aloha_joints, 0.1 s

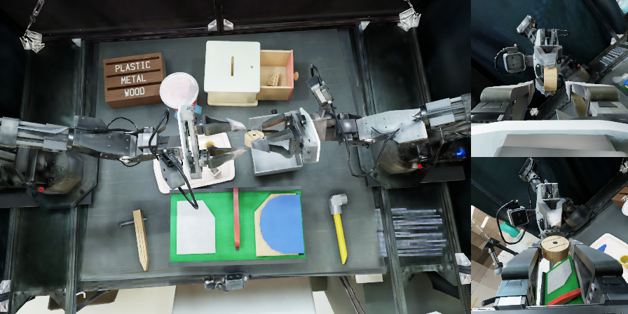R joints 1 -24 56 4 -35 42, -8 -61 284, 0 100 1, 70 0 -71, 36. L joints -3 -4 39 -6 -35 51, -7 -33 282, 0 -100 0, -70 0 -71, 42. Camera -168 -18 852, 21 -1 -98, -6 -100 -1
[-0.046, -0.074, 0.678, -0.107, -0.612, 0.889, 0.62, 0.015, -0.410, 0.986, 0.069, -0.604, 0.741, 0.54]

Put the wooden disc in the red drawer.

[-0.053, -0.169, 0.795, -0.124, -0.618, 0.904, 0.63, -0.076, -0.488, 0.993, 0.063, -0.396, 0.596, 0.00]
